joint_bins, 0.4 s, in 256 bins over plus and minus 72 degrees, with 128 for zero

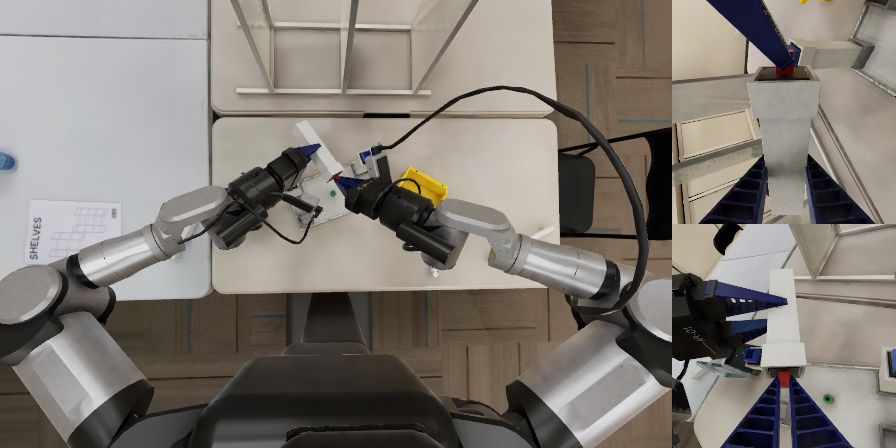R joints -76 -73 84 -122 -35 18 -6, 422 -31 240, 50 67 -54, 49 -74 -47, 11. L joints -60 63 -69 -110 18 20 123, 493 25 232, 58 -67 -47, -31 35 -88, 34. Camera 299 0 849, 2 -4 -100, 0 -100 4

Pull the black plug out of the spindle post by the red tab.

131 124 127 124 130 128 129 0 128 128 128 128 128 128 128 0
